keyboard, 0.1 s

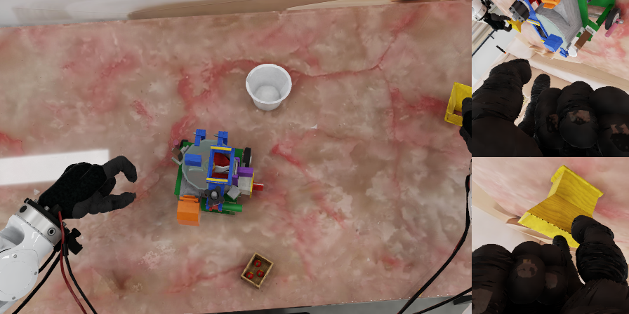R 501 1138 510, -20 81 56, -32 48 -82, 21, tips 14 -129 196, 9 -164 196, 8 -122 129, 21 -120 123, 32 -118 111. L -176 947 295, 96 28 1, -4 9 100, 18, tips -4 127 186, -6 161 189, -1 122 126, 9 123 120, 18 125 100. Camera 1214, 0 94 35, 100 0 0

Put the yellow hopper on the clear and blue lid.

R> a1 f2 x13 thumb 3 -4 -2 index 2 4 -2 L> z2
